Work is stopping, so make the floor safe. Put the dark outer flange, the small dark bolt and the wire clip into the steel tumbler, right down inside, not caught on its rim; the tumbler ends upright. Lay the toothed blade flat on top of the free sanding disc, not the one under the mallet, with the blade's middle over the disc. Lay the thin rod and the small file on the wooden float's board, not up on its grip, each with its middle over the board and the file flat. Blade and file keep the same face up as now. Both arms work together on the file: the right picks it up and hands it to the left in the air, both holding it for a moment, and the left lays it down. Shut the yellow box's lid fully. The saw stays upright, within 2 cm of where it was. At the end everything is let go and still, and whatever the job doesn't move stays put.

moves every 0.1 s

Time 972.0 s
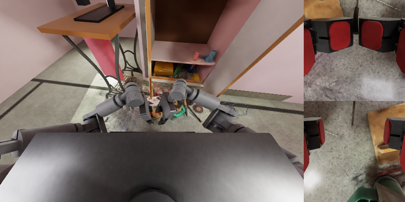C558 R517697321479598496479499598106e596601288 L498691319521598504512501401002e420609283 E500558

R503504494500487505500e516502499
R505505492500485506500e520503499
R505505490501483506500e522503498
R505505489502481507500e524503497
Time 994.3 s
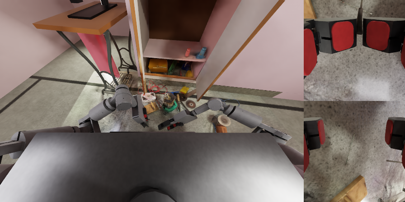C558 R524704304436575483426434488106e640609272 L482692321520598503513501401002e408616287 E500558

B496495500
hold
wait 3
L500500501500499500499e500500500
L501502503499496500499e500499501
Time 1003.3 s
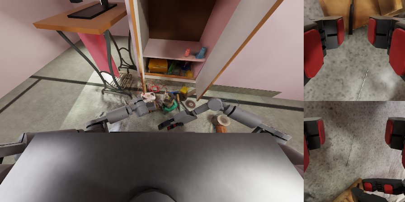C558 R529702302435575484426434489106e644608267 L494723355515594529598483506054e423615281 E500558

L493511496
L497507500
L495513497
L501502500
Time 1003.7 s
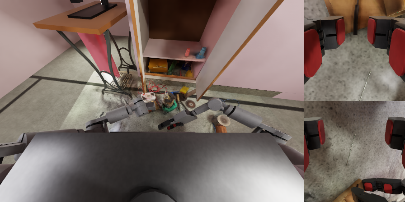C558 R529702302435575484426434489106e644608267 L493723356514594530598483506050e423615281 E500558

L498505494
hold
L498504494
L500501498
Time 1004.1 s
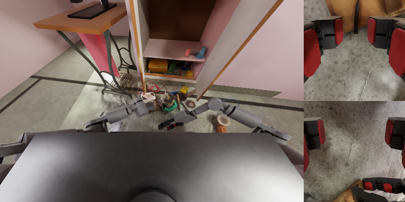C558 R529702302435575484426434489106e644608267 L493724355514595529598483506049e423615281 E500558

L500500499
hold
hold
hold
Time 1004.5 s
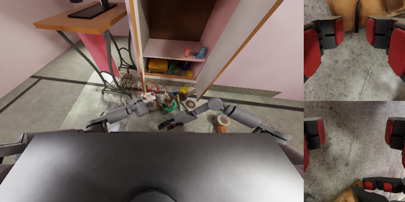C558 R529702302435575484426434489106e644608267 L493724355514595529598483507051e423615281 E500558

hold
hold
hold
hold
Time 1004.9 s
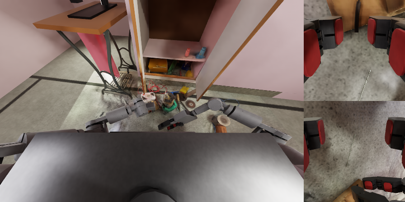C558 R529702302435575484426434489106e644608267 L493724355514595529598483507050e423615281 E500558

hold
hold
hold
hold
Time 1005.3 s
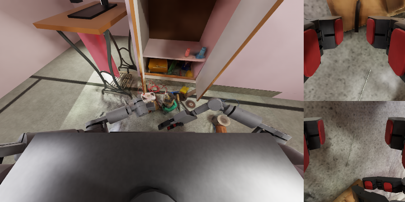C558 R529702302435575484426434489106e644608267 L493724355514595529598483507050e423616281 E500558

hold
hold
hold
hold
hold
